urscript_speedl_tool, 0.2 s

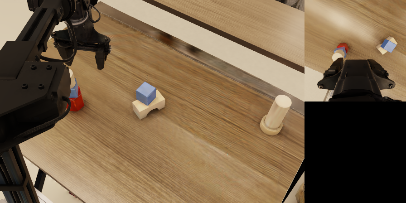R -121 452 420, 1 100 0, 99 -1 -15, 50. Camera 599, 0 81 58, 100 0 0

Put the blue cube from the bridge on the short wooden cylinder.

speedl(in_tool([0.014, 0.113, 0.053, -0.03, -0.06, 0.51]), a=5)
rq_move(1)
